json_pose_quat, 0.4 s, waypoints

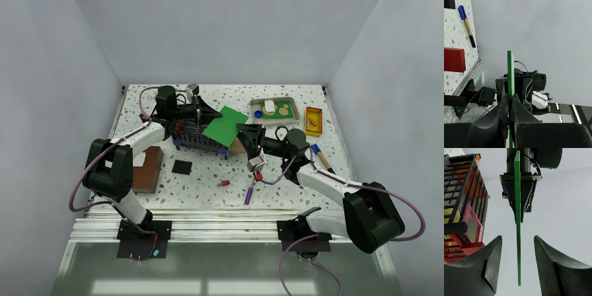R 293 -47 262, 25 97 5, 8 -8 99, 39. L 356 20 262, 20 -97 -9, 7 -8 99, 4. Camera -113 11 860, 49 0 -87, 0 -100 0
{"right": {"position": [0.293, -0.047, 0.262], "rotation": [0.057, 0.117, 0.678, 0.724], "gripper": 0.039}, "left": {"position": [0.356, 0.020, 0.262], "rotation": [0.672, 0.733, 0.095, 0.051], "gripper": 0.004}}

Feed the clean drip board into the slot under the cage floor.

{"right": {"position": [0.293, -0.046, 0.263], "rotation": [0.057, 0.114, 0.677, 0.724], "gripper": 0.037}, "left": {"rotation": [0.672, 0.733, 0.096, 0.052], "gripper": 0.000}}
